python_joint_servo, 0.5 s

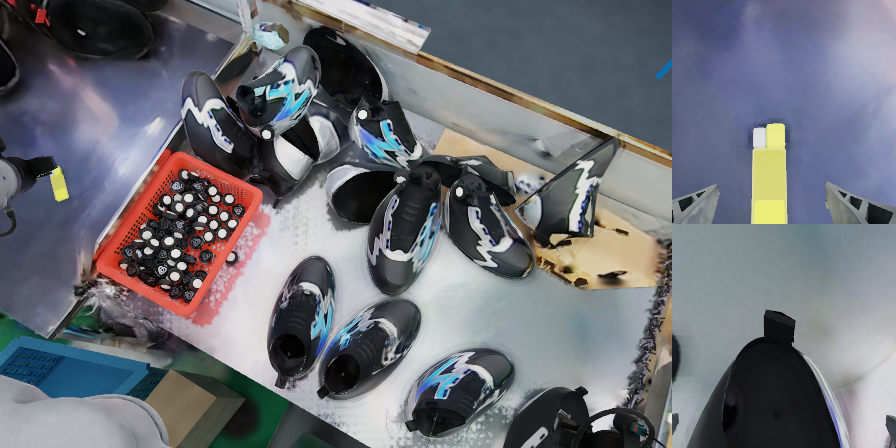R joints 40 -71 -124 -126 144 -36 13, 311 -370 127, 47 3 -88, 15 -99 4, 82. L joints -3 11 35 -69 -116 27 14, 261 746 111, 35 41 -85, 76 -65 0, 42. Camera 152 15 992, 31 16 -94, 45 -89 0
right.servo_j([0.690, -1.247, -2.167, -2.197, 2.508, -0.622, 0.231])
right.gripper.move(0.082)
left.servo_j([-0.046, 0.187, 0.606, -1.200, -2.021, 0.465, 0.236])
left.gripper.move(0.042)

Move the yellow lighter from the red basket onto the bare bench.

finish()
